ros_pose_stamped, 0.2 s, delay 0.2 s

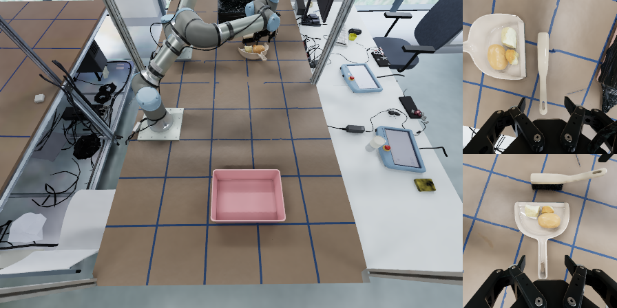R 650 202 159, -4 18 -98, 96 27 1, 87. L 708 509 155, -2 0 -100, -28 96 0, 88. Camera 439 -1131 998, -1 48 -88, 100 0 -1
right_pose: {position: {x: 0.6503, y: 0.2025, z: 0.1594}, orientation: {x: -0.601, y: -0.794, z: -0.058, w: 0.071}}
right_gripper: {position: 0.0869}
left_pose: {position: {x: 0.7084, y: 0.5092, z: 0.1549}, orientation: {x: 0.140, y: -0.990, z: 0.000, w: 0.011}}
left_gripper: {position: 0.0876}

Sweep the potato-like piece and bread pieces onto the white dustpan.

finished: true
